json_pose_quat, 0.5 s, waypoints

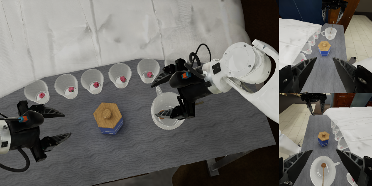R 326 -172 162, 6 74 -67, 100 -8 0, 80. L 311 84 163, 14 -71 -69, -98 -20 1, 49. Camera 73 -65 981, 33 -7 -94, -21 -98 0
{"right": {"position": [0.326, -0.172, 0.162], "rotation": [0.273, -0.673, -0.619, -0.298], "gripper": 0.080}, "left": {"position": [0.311, 0.084, 0.163], "rotation": [0.251, 0.712, -0.582, 0.302], "gripper": 0.049}}

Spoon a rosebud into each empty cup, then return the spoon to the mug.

{"right": {"gripper": 0.081}, "left": {"position": [0.303, 0.123, 0.191], "rotation": [0.251, 0.710, -0.579, 0.313], "gripper": 0.050}}
